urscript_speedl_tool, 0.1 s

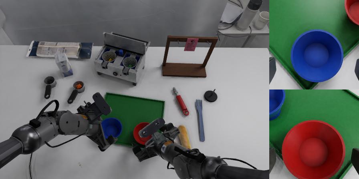R 46 679 240, -39 72 57, 82 -1 57, 104. L -101 646 260, 40 87 29, 58 1 -81, 104. Camera 722, 0 84 54, 100 0 0

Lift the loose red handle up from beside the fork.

speedl(in_tool([0.044, 0.078, -0.081, 0.16, -0.24, 0.28]), a=5) # right
rq_move(10) # right
speedl(in_tool([0.000, 0.000, 0.000, 0.00, 0.00, 0.00]), a=5) # left
rq_move(2) # left
